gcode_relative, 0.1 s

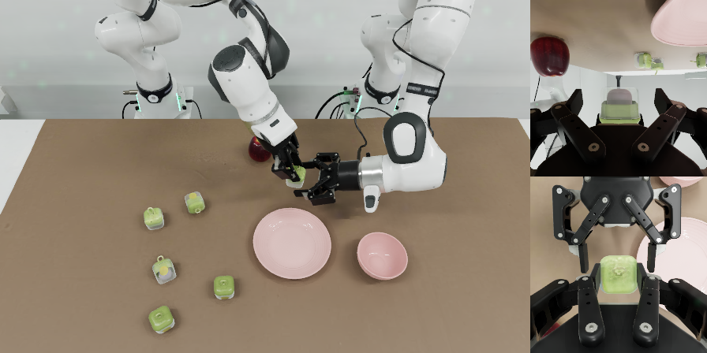R 488 46 148, 11 46 -88, 97 -24 0, 45. L 488 51 113, -21 -89 -39, 97 -24 1, 88. Camera 1042 -65 880, -59 3 -81, 3 100 2

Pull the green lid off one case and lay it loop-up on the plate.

T1 G91 G1 X0.0 Y0.0 Z0.0 A0.0 B0.0 C0.0 S19.7
